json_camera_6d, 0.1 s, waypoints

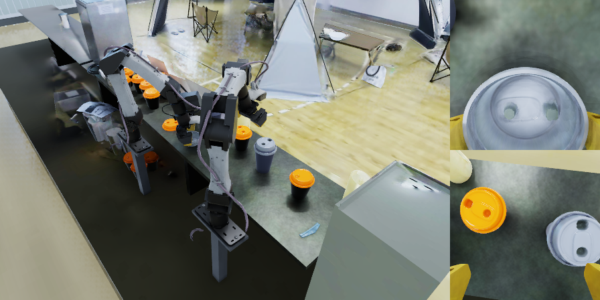R 90 -118 1184, 27 55 79, 74 41 -54, 93. L -154 -57 1407, 25 77 59, -4 62 -78, 88. Camera 852, 0 -79 -62
{"right": {"position": [0.090, -0.118, 1.184], "rotation": [0.618, -0.729, 0.295, 0.738, 0.408, -0.537], "gripper": 0.093}, "left": {"position": [-0.154, -0.057, 1.407], "rotation": [0.968, -0.173, -0.182, -0.037, 0.620, -0.784], "gripper": 0.088}}

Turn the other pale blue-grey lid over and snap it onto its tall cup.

{"right": {"position": [0.088, -0.120, 1.186], "rotation": [0.634, -0.722, 0.277, 0.732, 0.445, -0.516], "gripper": 0.088}, "left": {"position": [-0.153, -0.066, 1.401], "rotation": [0.968, -0.168, -0.187, -0.044, 0.618, -0.785], "gripper": 0.085}}
